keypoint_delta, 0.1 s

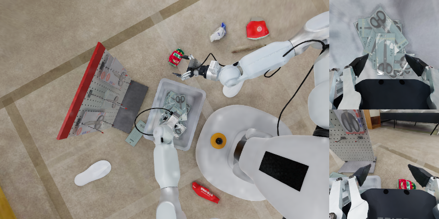R 65 875 284, -84 42 33, 37 1 93, 95. L 61 1080 -9, 21 94 28, 80 0 -60, 95. Camera 1184, 0 100 4, 100 0 0

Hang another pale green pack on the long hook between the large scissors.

R500500500498500496501500504 L500500503500501498501500499
